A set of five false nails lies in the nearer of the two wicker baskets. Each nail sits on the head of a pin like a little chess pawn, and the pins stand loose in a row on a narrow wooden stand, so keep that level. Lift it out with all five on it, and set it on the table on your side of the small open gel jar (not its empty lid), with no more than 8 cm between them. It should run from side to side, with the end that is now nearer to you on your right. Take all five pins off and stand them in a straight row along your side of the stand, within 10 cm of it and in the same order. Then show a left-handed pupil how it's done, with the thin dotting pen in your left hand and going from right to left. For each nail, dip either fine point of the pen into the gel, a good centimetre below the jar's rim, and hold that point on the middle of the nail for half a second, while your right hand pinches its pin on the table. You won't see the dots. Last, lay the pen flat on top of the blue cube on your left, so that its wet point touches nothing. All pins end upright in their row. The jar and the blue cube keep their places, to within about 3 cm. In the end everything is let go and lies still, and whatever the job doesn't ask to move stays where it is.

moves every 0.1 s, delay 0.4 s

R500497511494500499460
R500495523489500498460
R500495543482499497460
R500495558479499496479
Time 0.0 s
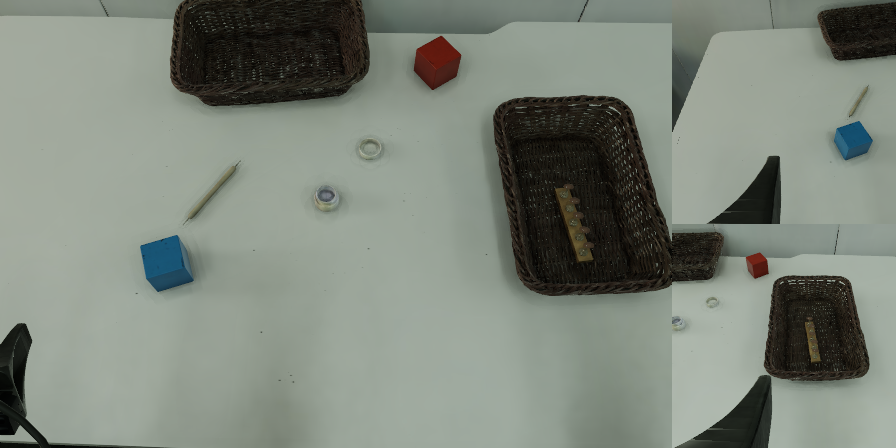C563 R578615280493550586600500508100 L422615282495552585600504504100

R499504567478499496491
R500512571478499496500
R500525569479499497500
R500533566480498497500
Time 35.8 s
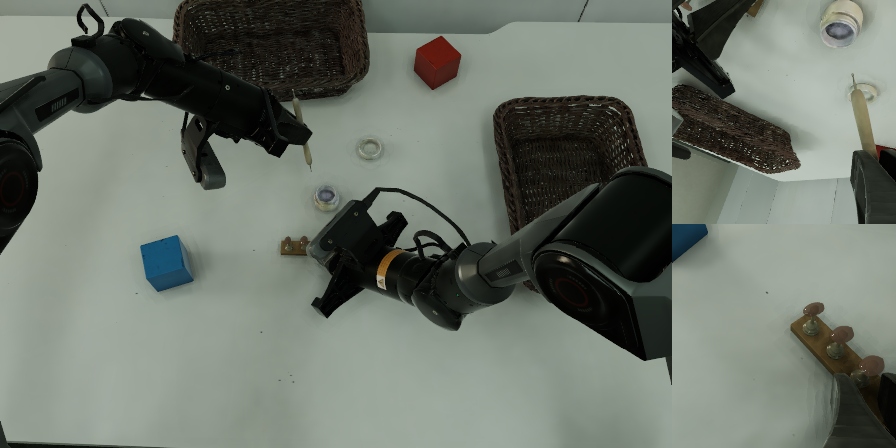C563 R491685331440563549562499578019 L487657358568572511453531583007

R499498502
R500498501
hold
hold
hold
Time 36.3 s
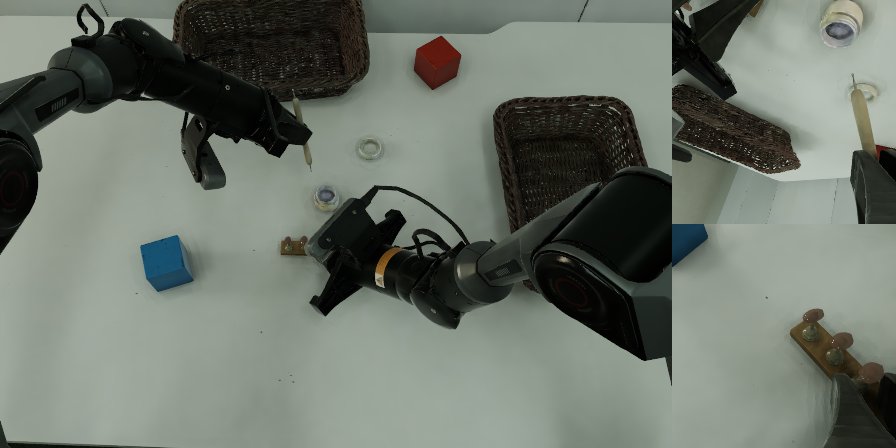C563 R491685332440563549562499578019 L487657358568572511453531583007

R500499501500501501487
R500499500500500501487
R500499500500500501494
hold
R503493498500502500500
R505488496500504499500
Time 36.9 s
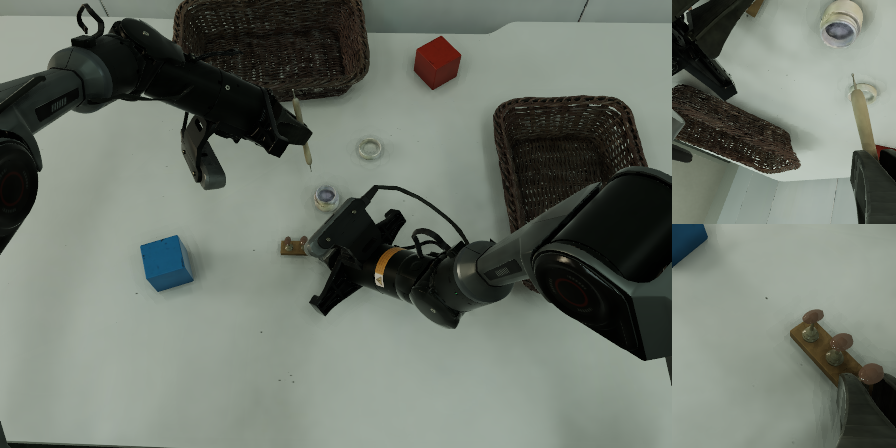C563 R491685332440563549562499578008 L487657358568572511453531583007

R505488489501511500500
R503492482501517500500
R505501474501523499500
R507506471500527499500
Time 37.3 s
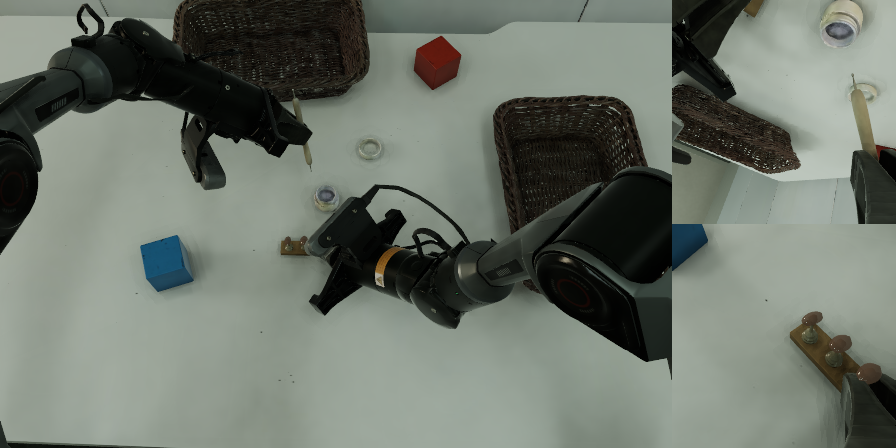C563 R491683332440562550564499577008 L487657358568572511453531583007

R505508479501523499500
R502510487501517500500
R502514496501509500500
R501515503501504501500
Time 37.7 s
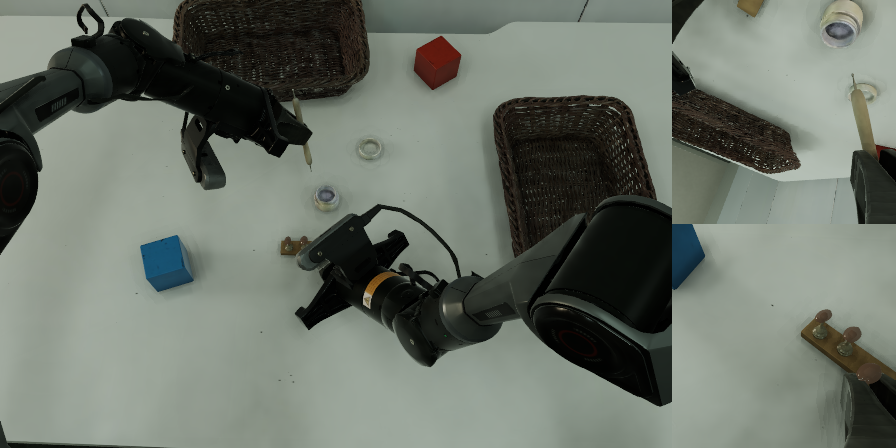C563 R490681324452562562579499562007 L487657358568572511453531583007

R500513500500501500500
R497510495498499499500
R497506496
R497505496
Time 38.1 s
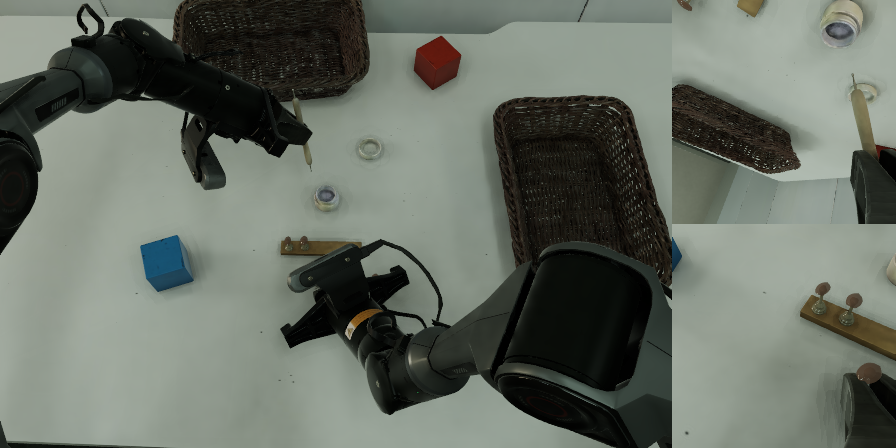C563 R491684321462562569587499550007 L487657358568572511453531583007

R499505497
R500505497
R500505498
R500505498
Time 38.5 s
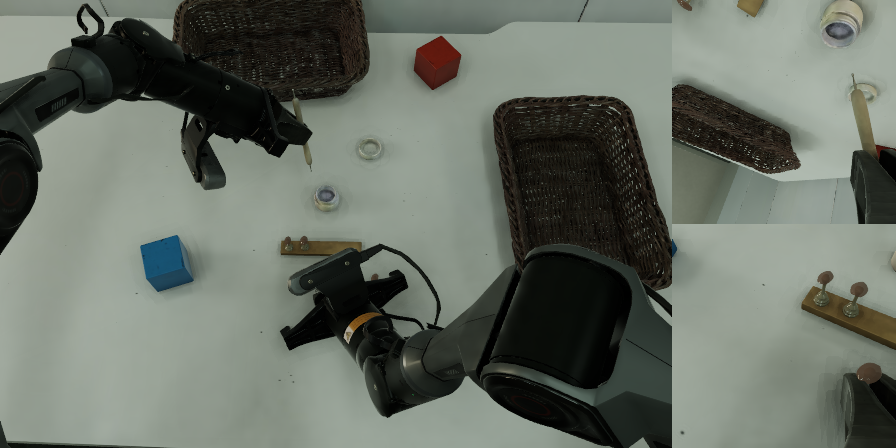C563 R491686320461562568587500549007 L487657358568572511453531583007

R500504498
R500503498
hold
hold
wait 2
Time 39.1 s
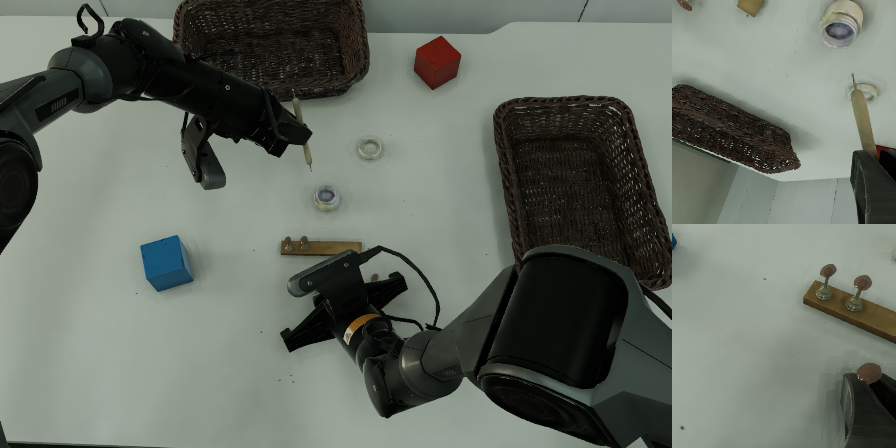C563 R491687320462563568587500550007 L487657358568572511453531583007

R499500500501500500513
R499500500500500500513
R505489498500500499508
R510476497
R509473504500497499500
R505475511500493500500
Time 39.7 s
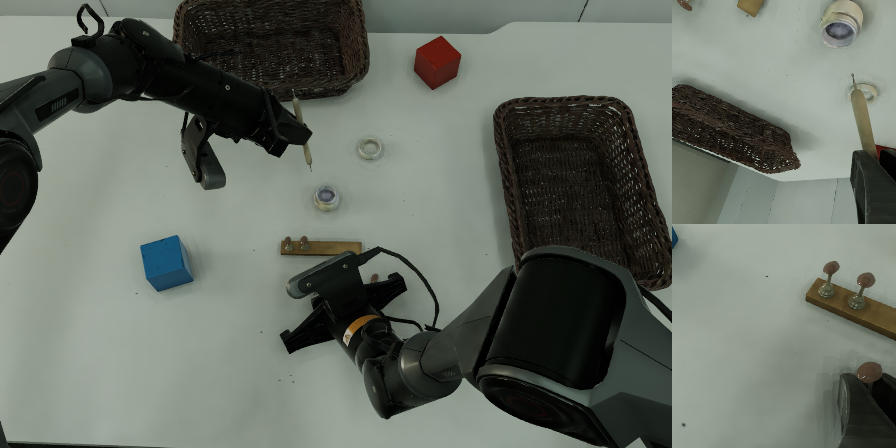C563 R491687319461563567586499550018 L487657358568572511453531583008

R497485525500483500500
R491491536501475501500
R488499535501475501500
R487504530501478501500
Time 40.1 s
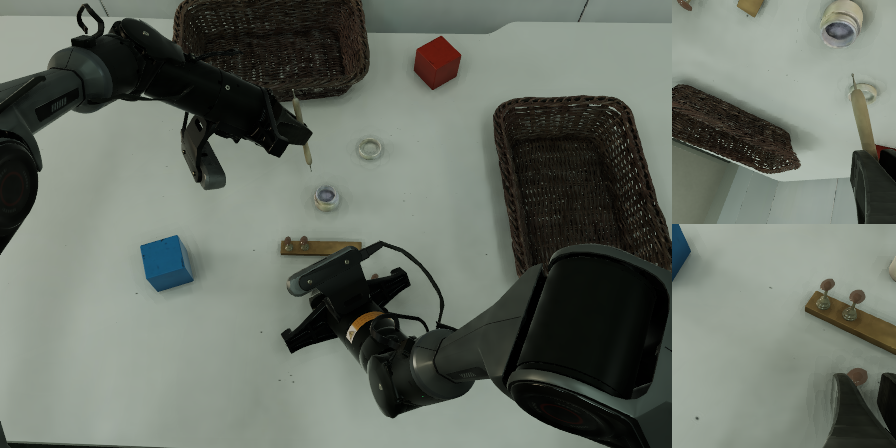C563 R491680320459563566584499554019 L487657358568572511453531583008

R489512519501487501500
R491516513501494502500
R493513504500498501500
R496507499499499500500
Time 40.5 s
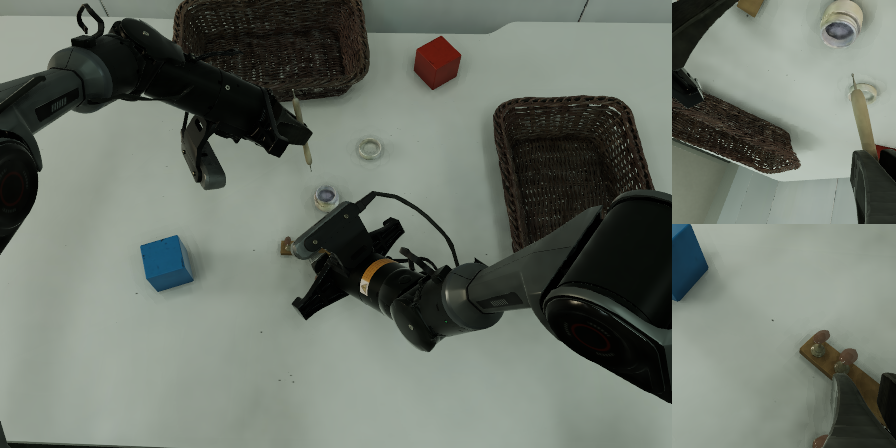C563 R488679331443562554568498574019 L487657358568572511453531583008

R498501499
R498498500
R499499500
R499499501
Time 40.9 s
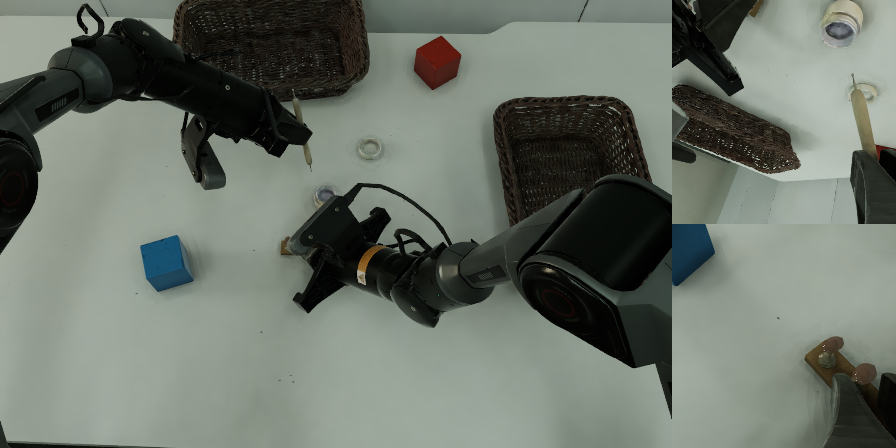C563 R486685333440563549562498578019 L487657358568572511453531583008

hold
hold
hold
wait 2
R500499500500500500486
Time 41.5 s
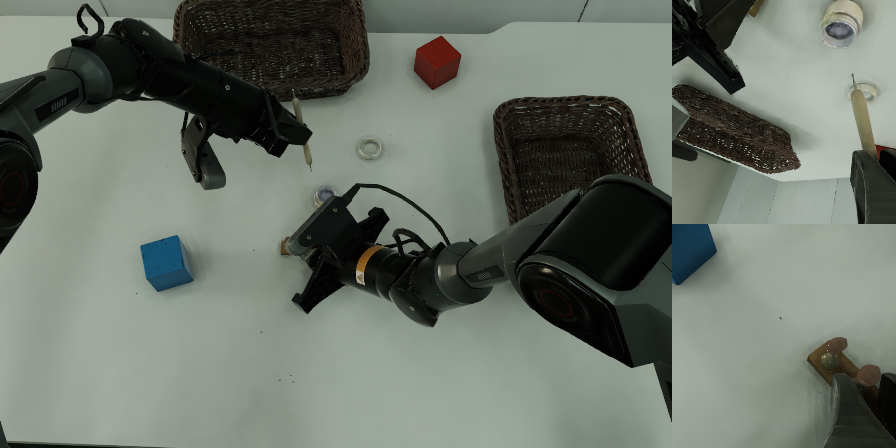C563 R485685332440563549562499578019 L487657358568572511453531583008

R500499501500500500486
R500500500500500500495
R500499501
R503494498500502500500
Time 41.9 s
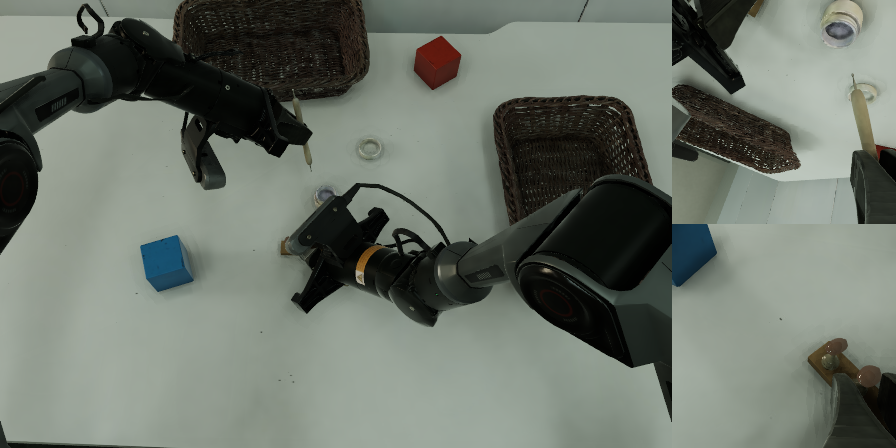C563 R485685332440563549562499578011 L487657358568572511453531583008

R505488496500504499500
R501487488501511500500
R497489482501517501500
R493495475501524501500
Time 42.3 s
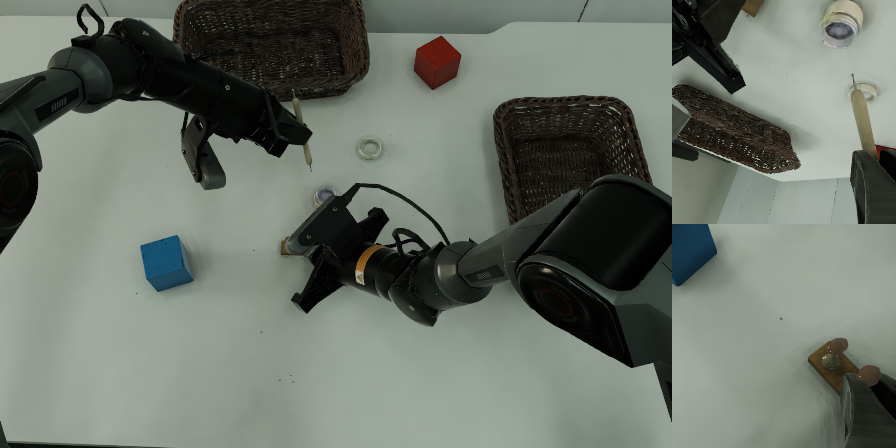C563 R485685332440563549562499578008 L487657358568572511453531583008

R492498473502528501500
R495503479502524501500
R499509486501518500500
R501513494501509500500
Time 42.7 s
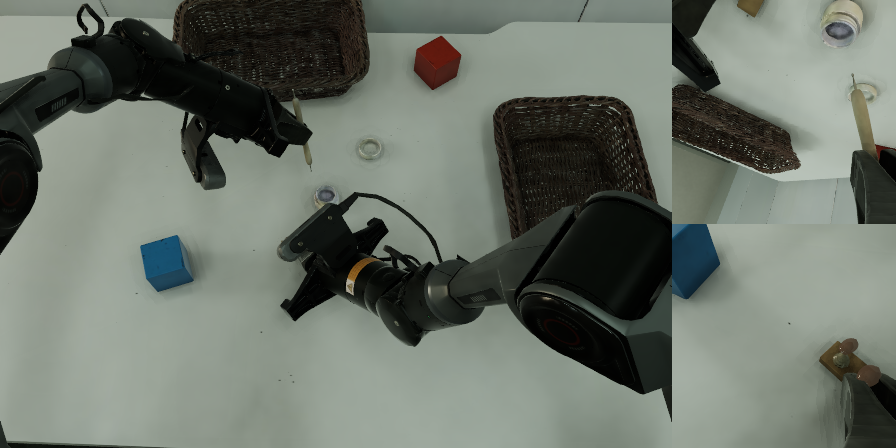C563 R483682327447563557573499568008 L487657358568572511453531583008

R501513500502504500500
R500510500501501500500
R499507497499500500500
R499503497
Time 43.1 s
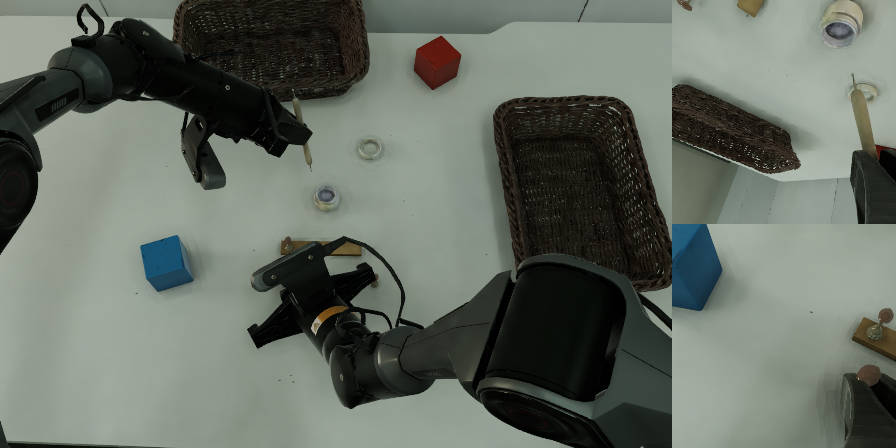C563 R481684320460562568586500551008 L487657358568572511453531583008

R499502498
R499502498
R499502498
R499502498
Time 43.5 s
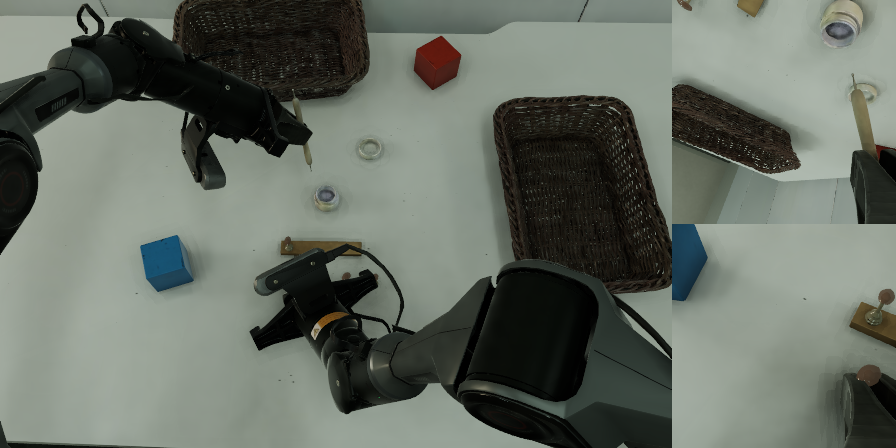C563 R482687321461562568587499550008 L487657358568572511453531583008

R499502498
R499501498
R500501498
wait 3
R500501499500500499512
R500501500500500499512
R505490498500500499508
R510477497499501498500
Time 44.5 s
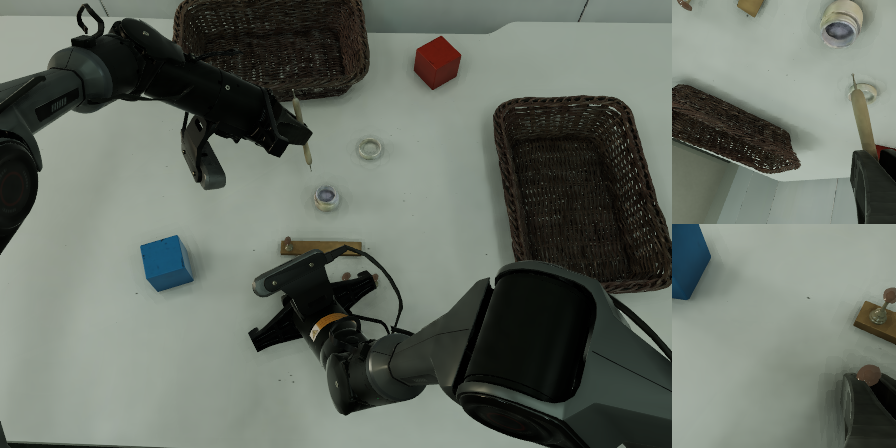C563 R481687320461562568586500550008 L487657358568572511453531583007

R510472504500497499500
R508473513500493500500
R502480526502482501500
R498484538503475502500
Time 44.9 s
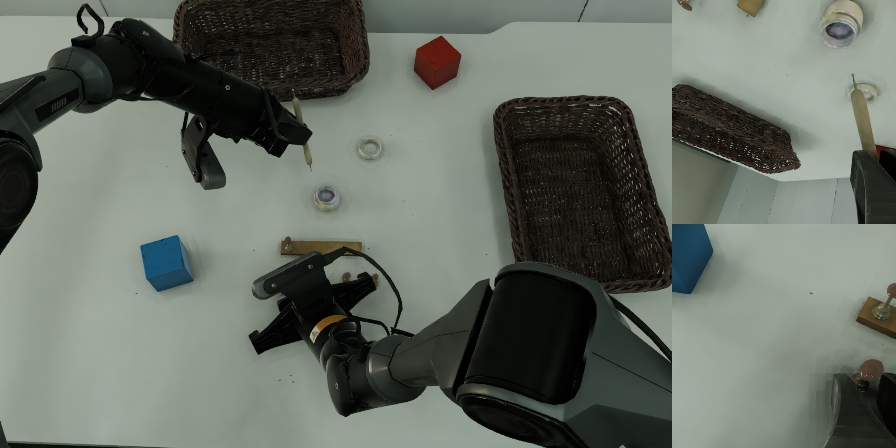C563 R482685319461563567586499551018 L487657358568572511453531583007

R497496535502475501500
R496506528501478500500
R493512520501487501500
R492516514502494502500
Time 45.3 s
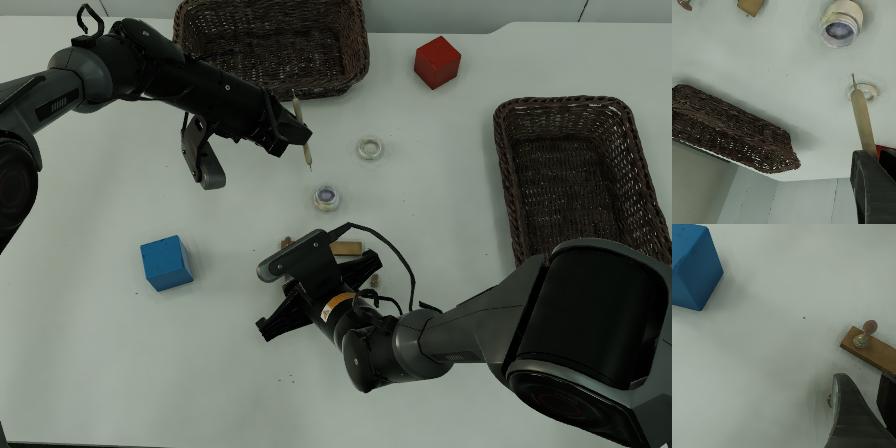C563 R482679325451563560577499564018 L487657358568572511453531583007

R493512505501497501500
R495505500500499500500
R497498501
R497497502
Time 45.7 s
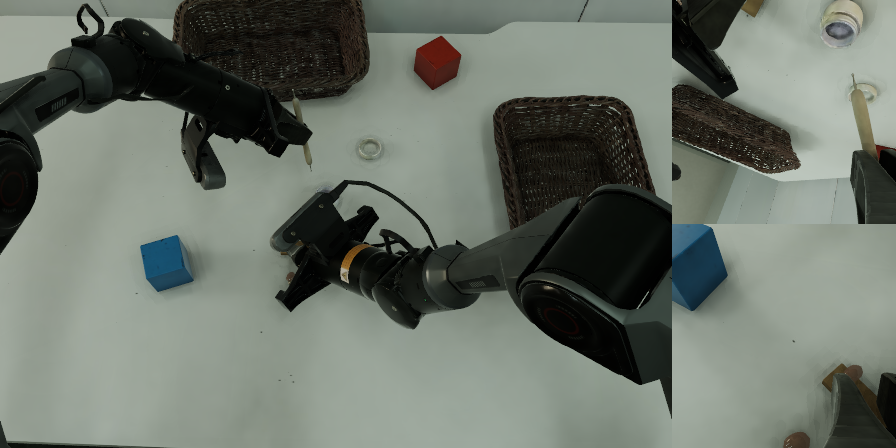C563 R481683332440563550563499578018 L487657358568572511453531583007

R498496502
R498496502
R498497502
R499497503
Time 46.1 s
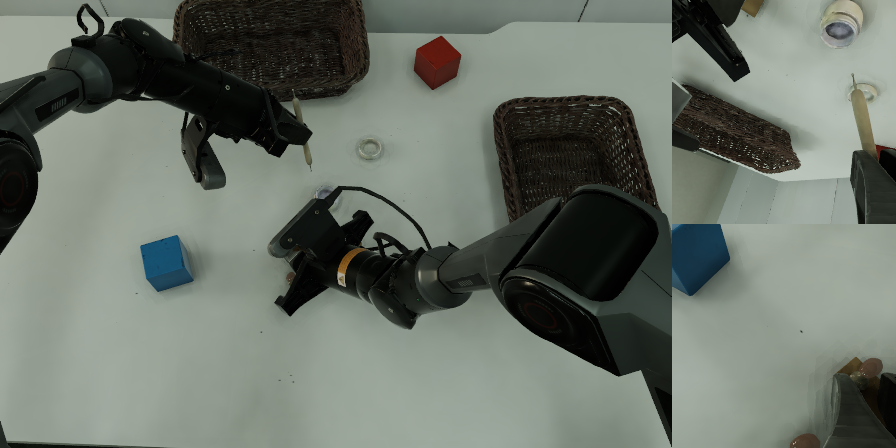C563 R480685332440564549562499578018 L487657358568572511453531583007

R499497503
R500498502
R500498502
R500498501
hold
R500499501500500501487
R500499501500500501487
R500499501500500501495
hold
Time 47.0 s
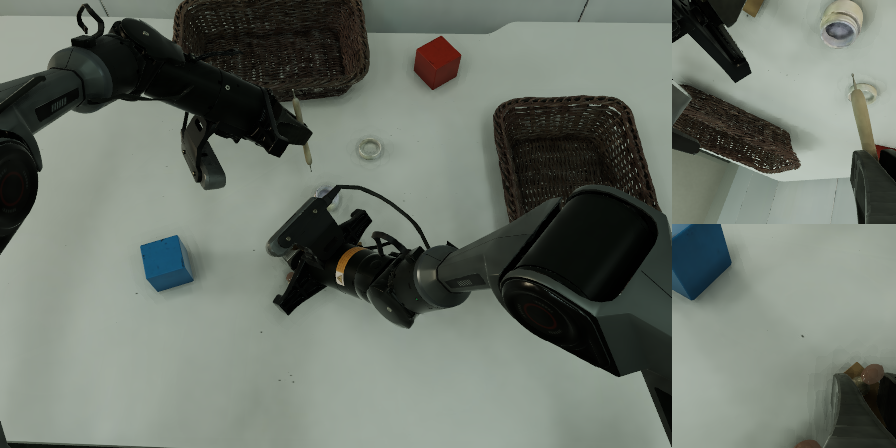C563 R480685332440563549562499578018 L487657358568572511453531583007

R502494499501501500500
R504488496500503499500
R497487491501510500500
R488490485502517501500
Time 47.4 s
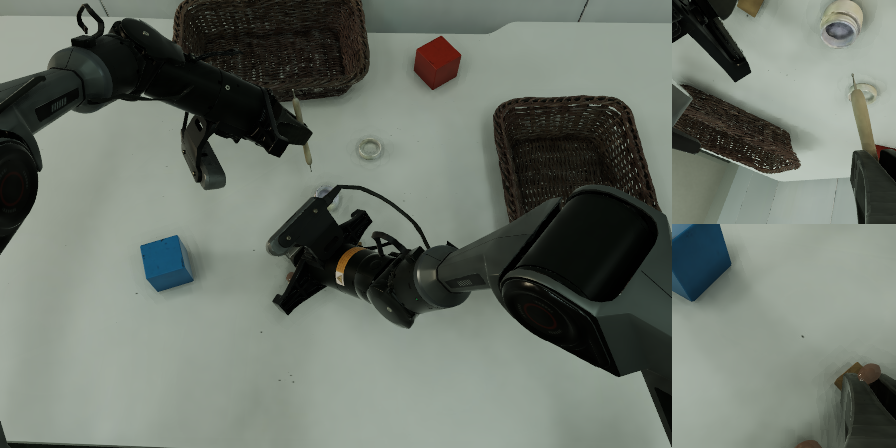C563 R479685332440563549562500578007 L487657358568572511453531583007

R484498474501523500500
R483501470500528500500
R489508475499524499500
R496514482499518498500
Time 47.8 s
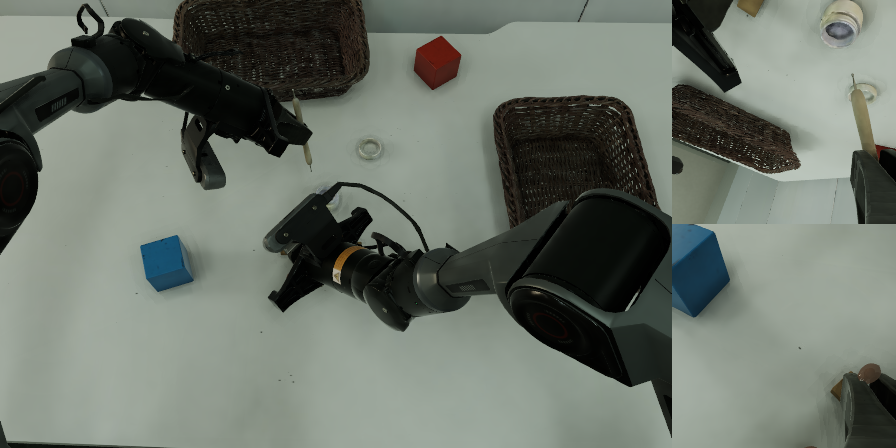C563 R478681330444562555569499572008 L487657358568572511453531583007

R499517490500509498500
R500518497501503499500
R500514497500500499500
R498511494498498500500
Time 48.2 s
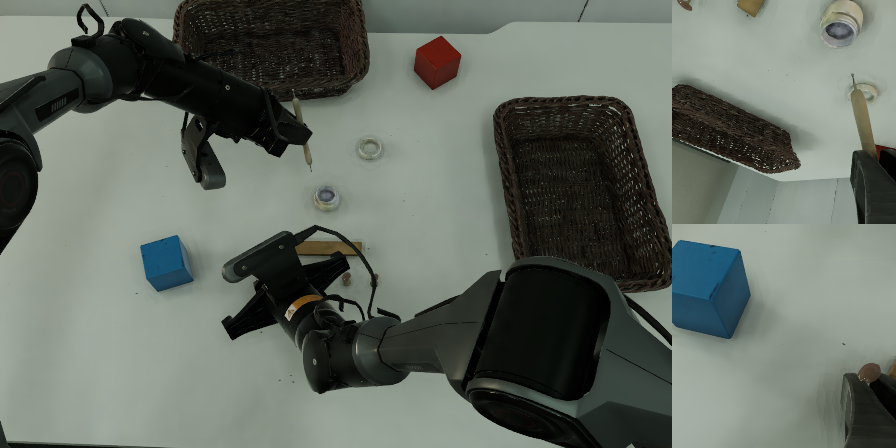C563 R472682321459562567585500553007 L487657358568572511453531583007

R497506495
R497505496
R499505496
R499505496
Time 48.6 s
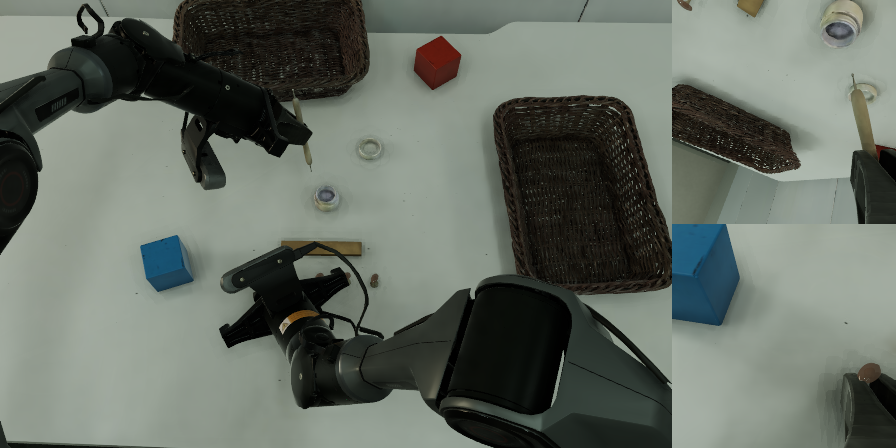C563 R473686321462562569587499549007 L487657358568572511453531583007

R499505496
R500505496
R500504497
R500503498
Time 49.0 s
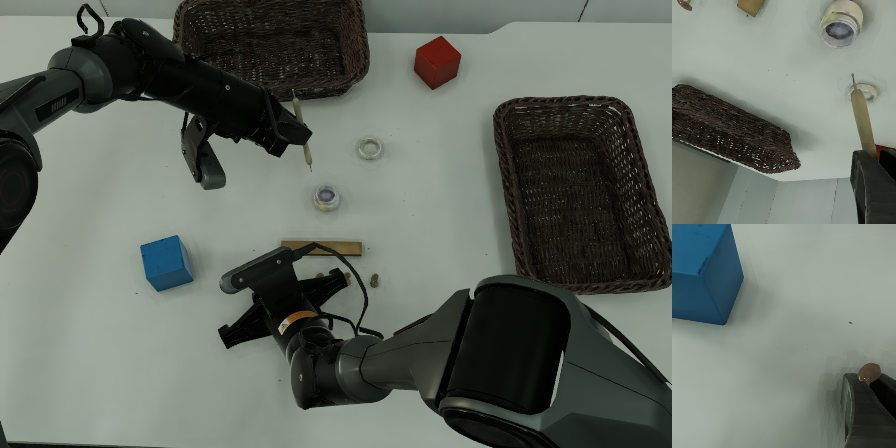C563 R472686321461562568587500550007 L487657358568572511453531583007

R500502498
hold
hold
hold
hold
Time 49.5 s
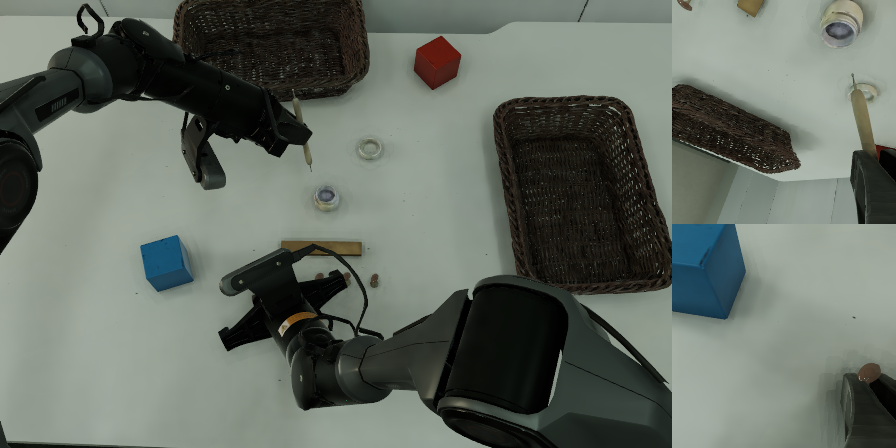C563 R472687320461563567586500551007 L487657358568572511453531583007

hold
R500500500500500499513
R500500500500500499513
R508496492501501500508
R516492484502502500500
R523491482502502500500
R524488484503501501500
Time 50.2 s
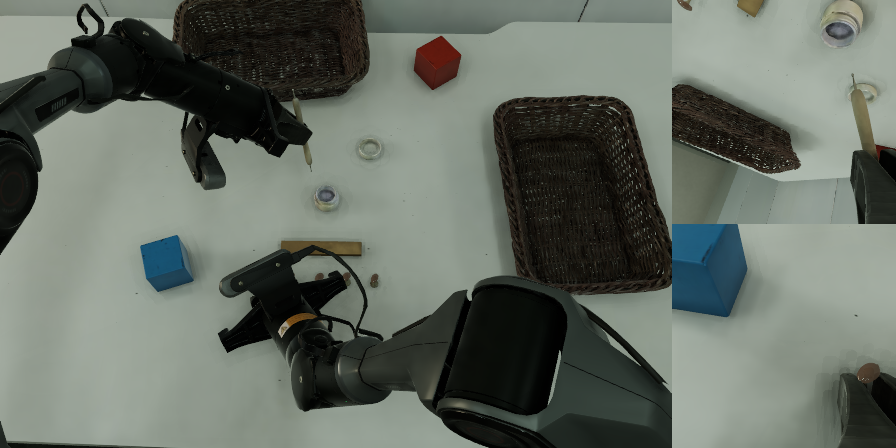C563 R472687320461563567586499551019 L487657358568572511453531583007

R534489495503502502500
R544491502502502502500
R552492505502502502500
R556493506502501502500
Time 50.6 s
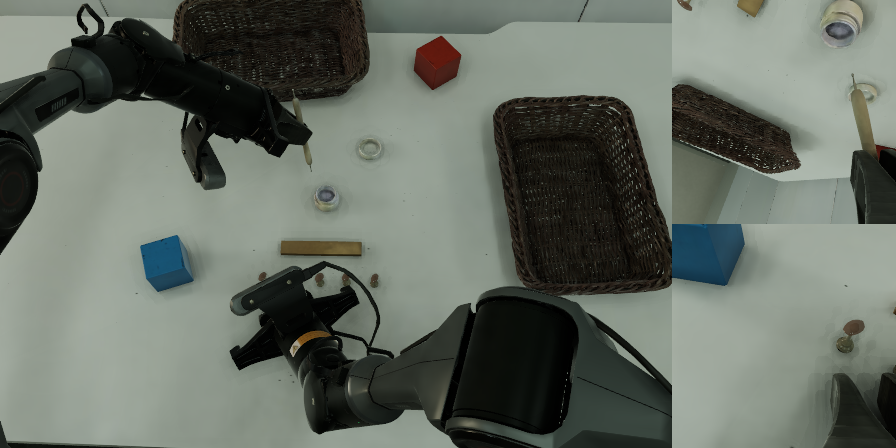C563 R478687313462564567586498551019 L487657358568572511453531583007

R556493505502501503500
R555492504502501503500
R546492505502501503500
R537492506502501503500
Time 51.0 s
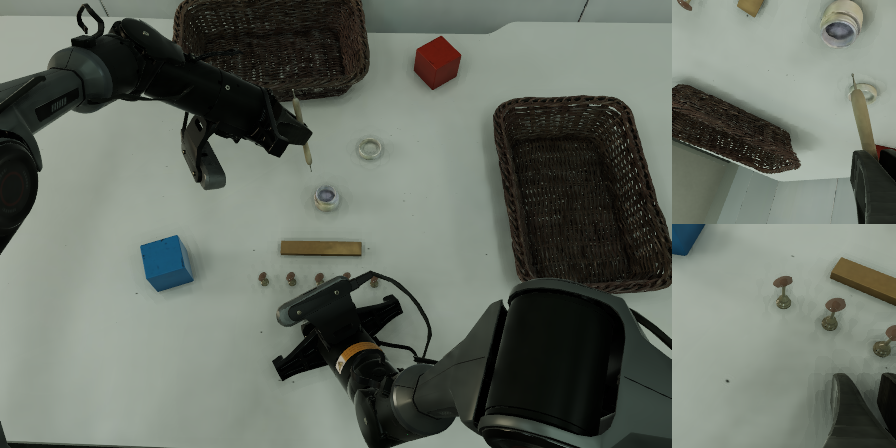C563 R494686312463564568586497550019 L487657358568572511453531583007

R518497512502500502500 L507506497500500499493
R504501518501499501500 L515512494500500498493
R494502522 L516519493
R489503525 L517524492500499499493
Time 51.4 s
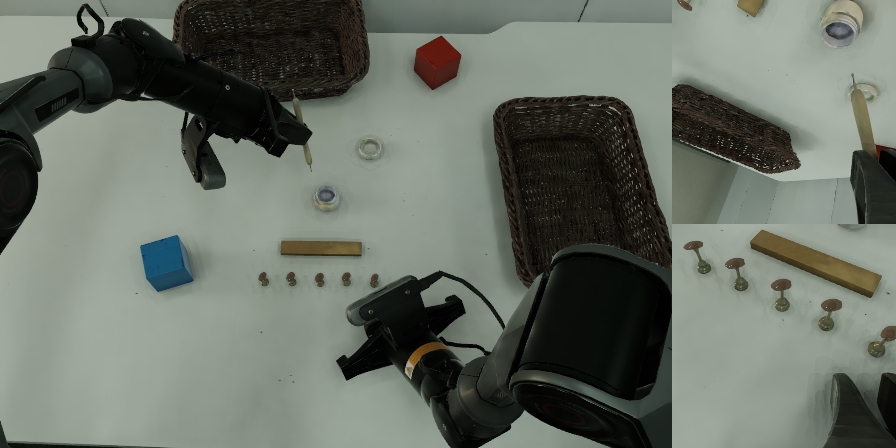C563 R511686312463564568587498550019 L487657358568572511453531583007

R491503515 L507519495
R494502506500500500500 L498513499501499502493
R498501501 L495506501
L496504501
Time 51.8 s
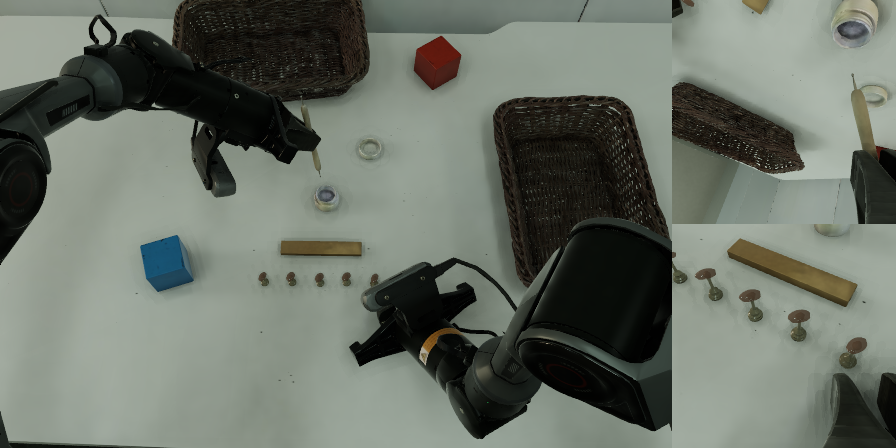C563 R510686318461562568586499550019 L491661356570571511453533582007

L498504500
L498504499
R500500502 L498503499
L497503499
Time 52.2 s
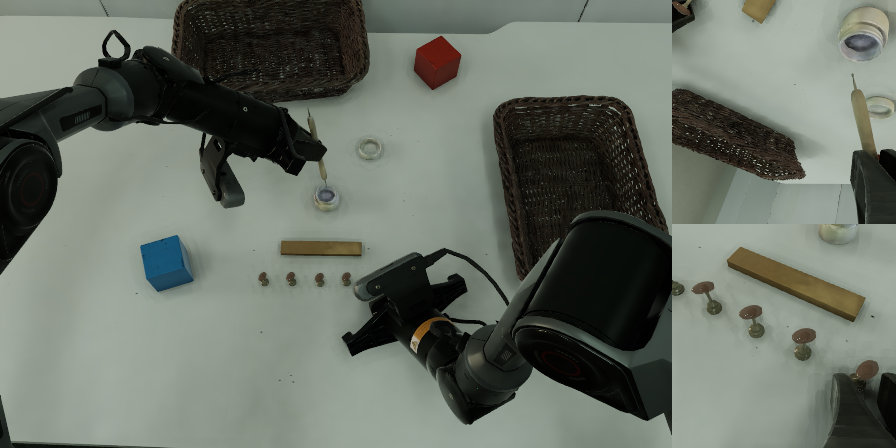C563 R509687319461563568586499550019 L491663356570571512453532582007

L498503499
L499502499
hold
hold
hold
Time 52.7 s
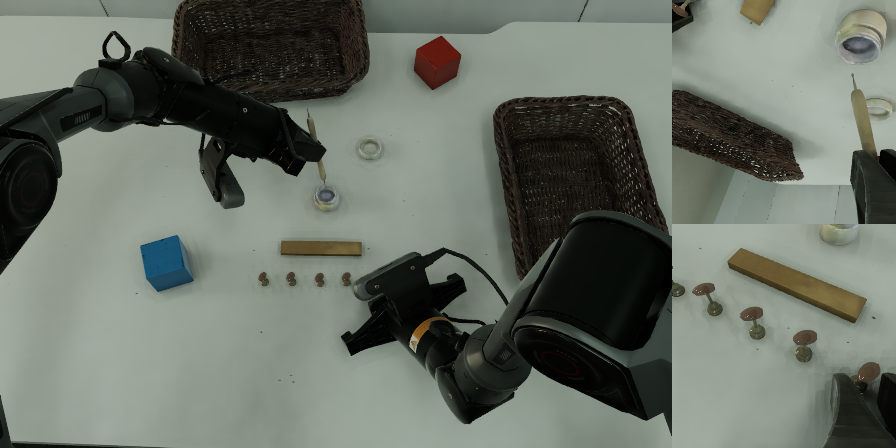C563 R509687319461563568586499550019 L491663355569571512452532582007

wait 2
L505502503501500499493
L510504506502501498493
L509512503500501498493
L507517498
L505518497
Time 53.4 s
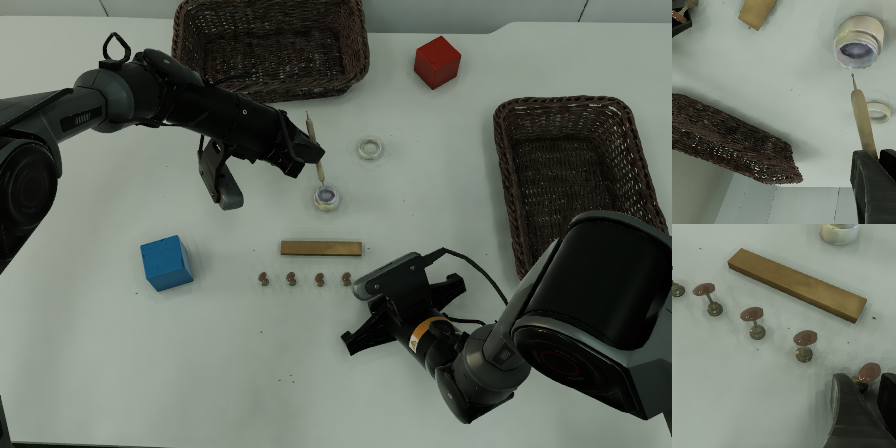C563 R509687319461563568586499550019 L490664355569572513452531582007

L504517497
L501512499499499500493
L497507501
L498503501
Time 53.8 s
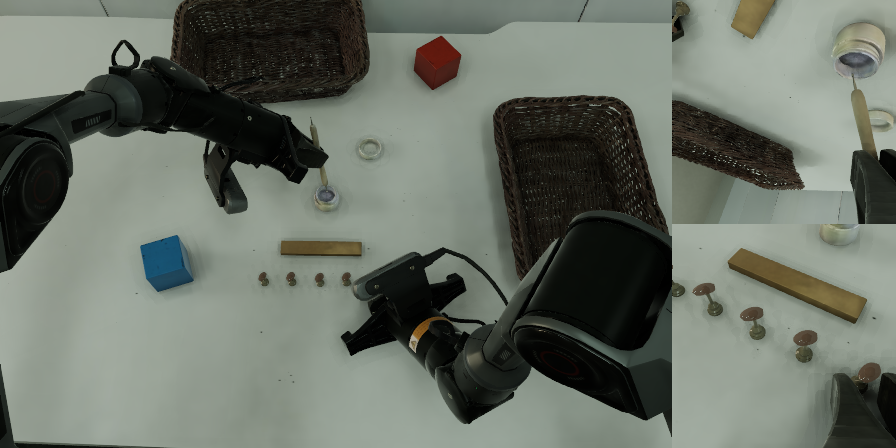C563 R509687319461563568586499551019 L491669355569571512454531583007

L499502501
L500502500
L500502500
L500502500
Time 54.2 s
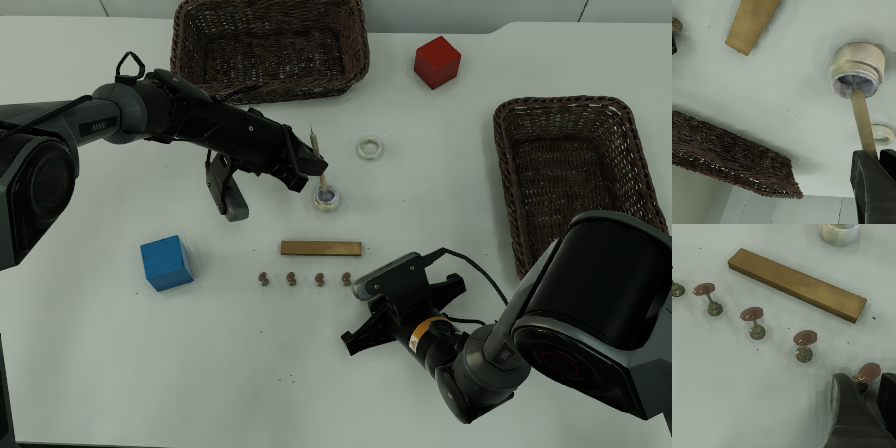C563 R509687319461563568586499550019 L491671355569572512454531583007

L500502500
hold
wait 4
R500500500500500500486 L503482502
R500500500500500500486 L504465504501501498493
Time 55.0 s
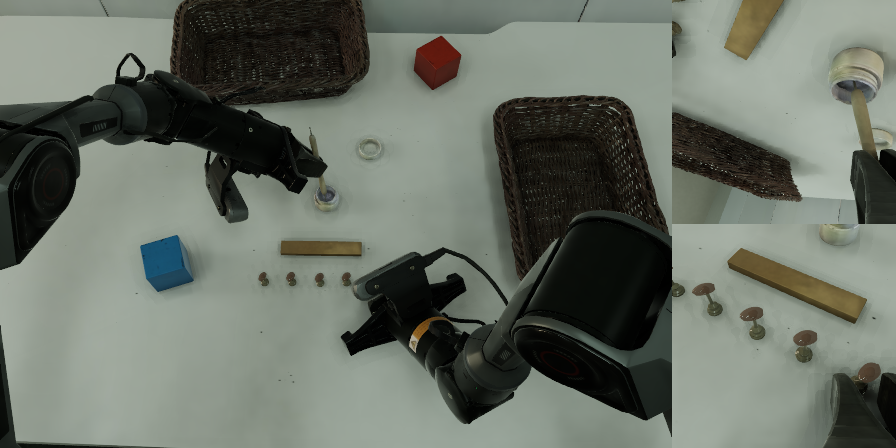C563 R509687319461563568586499550019 L491672355569572512453531583007

R500500500500500500495 L508464496499502498493
L510470486498503499493
R499499502501500501500 L516483474494502498493
R498497503502500501500 L523491465491501496493
R499499501501500501500 L530497453487501494493
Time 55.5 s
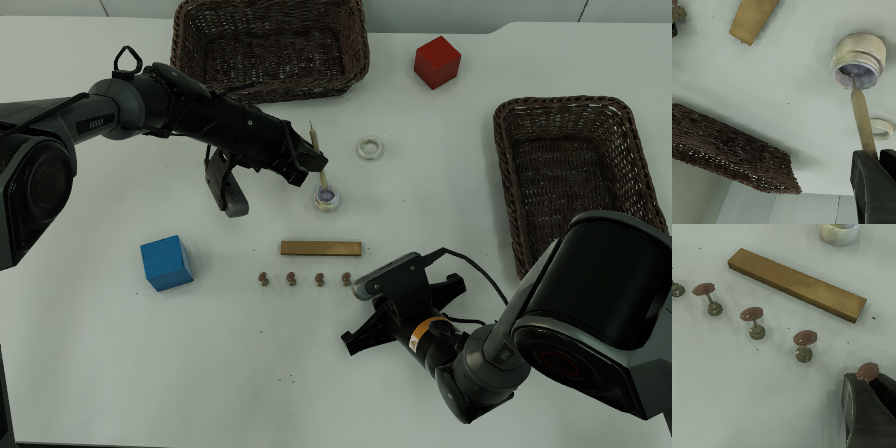C563 R509687319461563568586499550007 L492666356570571512453533582007

R500501499499499500500 L535497446485500493493
L535497446486501493493
L533497449488501493493
L522505464492500496493
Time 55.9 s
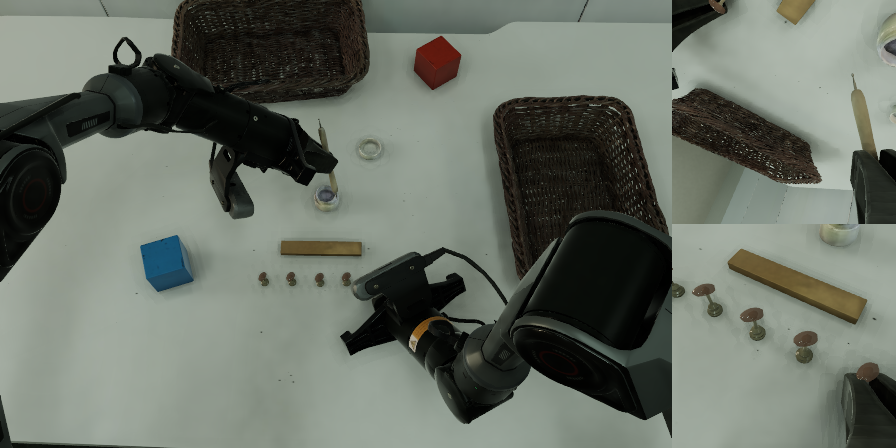C563 R509687320461562568586499550007 L497663347572569505455540580007

L512513476496499498493
L502511490
L496509498501499502493
L496505500
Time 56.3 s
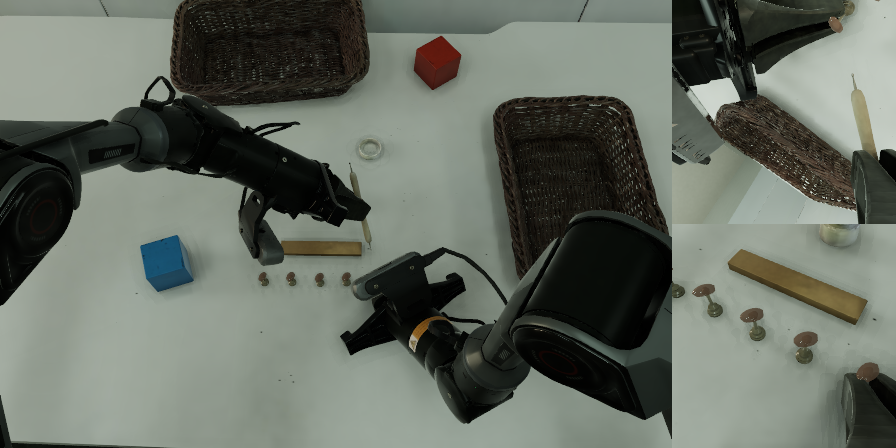C563 R509687320461562568586499551007 L507664331576565495458555573007

L497503500
L498503499
L498503498
L498503498
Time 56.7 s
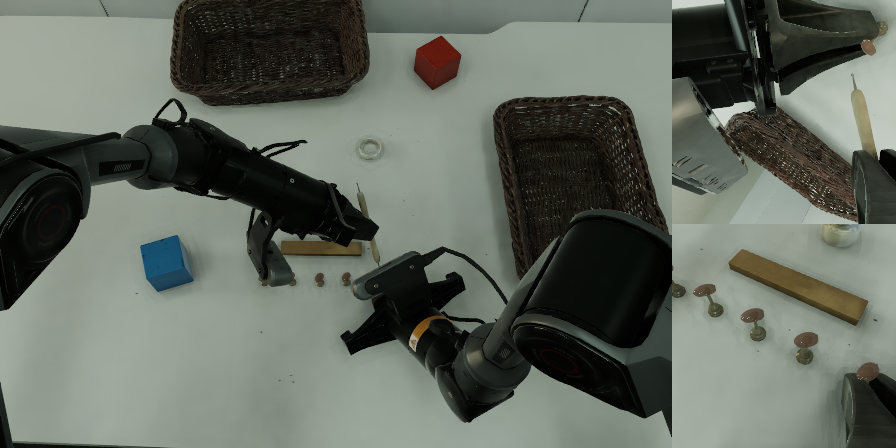C563 R509687320461562568586499551007 L508666329576564496458555572007

L498502498
L499502498
L499501499
hold
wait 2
